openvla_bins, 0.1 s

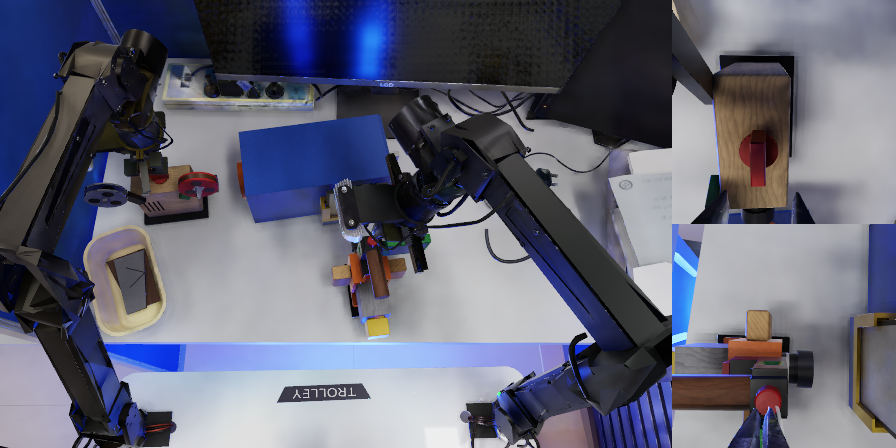R 61 13 704, -42 41 81, -19 -91 36, 5. L -292 -102 785, -16 30 94, -14 -95 28, 32. Camera 856, 3 -37 -93

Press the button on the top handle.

128 129 131 128 128 128 11 128 128 128 128 128 128 91
